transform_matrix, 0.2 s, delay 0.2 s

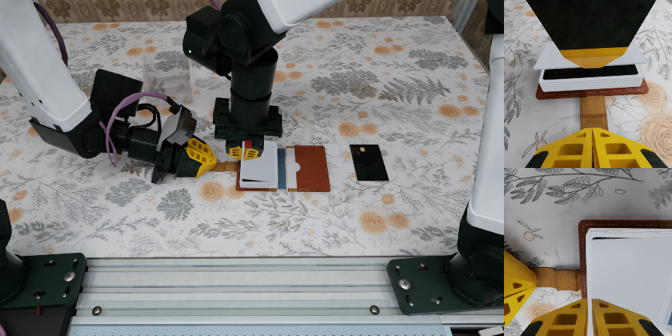R 211 -8 40, 1 12 -99, -3 -99 -13, 3. L 216 53 13, -3 -93 -37, -100 5 -4, 0. Camera -161 -33 457, 63 2 -77, 0 -100 -2
right matrix: 0.999 -0.034 0.014 0.211 -0.036 -0.992 0.125 -0.008 0.010 -0.125 -0.992 0.040; gripper: 0.003
left matrix: -0.051 -0.998 -0.034 0.216 -0.366 0.050 -0.929 0.053 0.929 -0.035 -0.368 0.013; gripper: 0.000

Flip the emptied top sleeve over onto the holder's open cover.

right matrix: 1.000 -0.027 0.004 0.210 -0.027 -0.988 0.151 -0.012 0.000 -0.151 -0.988 0.048; gripper: 0.001
left matrix: -0.003 -0.999 -0.034 0.210 -0.407 0.033 -0.913 0.058 0.914 0.011 -0.406 0.004
